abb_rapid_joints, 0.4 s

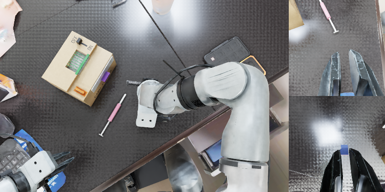R joints -93 -44 119 -12 -10 23 38, 296 -102 33, 33 -2 -94, 42 90 13, 9. L joints -68 103 -108 -22 -51 -18 -32, 189 142 90, 19 -74 -65, -97 -25 1, 10. Camera 142 -47 720, 19 -6 -98, -35 -94 -1
T_ROB_R: MoveAbsJ [-92.9,-44.1,118.8,-12.2,-9.7,22.9,38.0], vmax, fine, tool0;
T_ROB_R: g_MoveTo 9.5;
T_ROB_L: MoveAbsJ [-68.0,103.1,-107.7,-21.6,-51.0,-18.3,-32.3], vmax, fine, tool0;
T_ROB_L: g_MoveTo 10.0;

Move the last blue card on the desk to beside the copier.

T_ROB_R: MoveAbsJ [-93.4,-39.3,137.1,-11.2,-42.9,33.6,29.5], vmax, fine, tool0;
T_ROB_R: g_MoveTo 0.0;
T_ROB_L: g_MoveTo 9.4;
